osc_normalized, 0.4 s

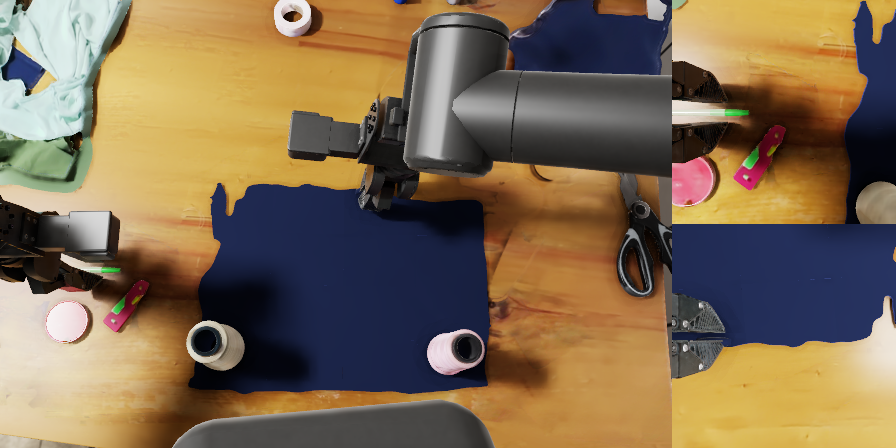R 412 -58 20, 1 14 -99, 100 -9 0, 9. L 303 307 16, 0 -17 -98, -100 0 0, 21. Camera 149 0 845, 25 -2 -97, 0 -100 2

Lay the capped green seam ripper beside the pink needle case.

[0.010, 0.000, 0.011, -0.007, -0.015, 0.001, 0.44, -0.001, 0.000, 0.174, 0.000, 0.000, 0.000, 0.60]
